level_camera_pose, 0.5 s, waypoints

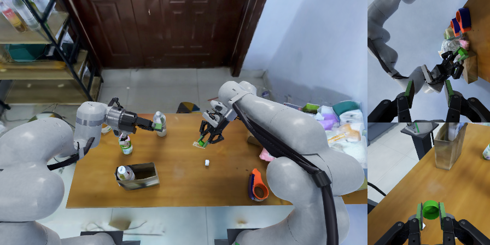R 105 907 385, -57 61 -54, -62 10 78, 31. L -89 776 394, 97 6 -24, 1 96 28, 56. Camera 1108, 1 88 48, 100 -2 0
R526727346443561446438510578031 L478694349597506476501596528056

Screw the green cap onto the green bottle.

R514706350413530462462508592020 L485690350600500499500600503056
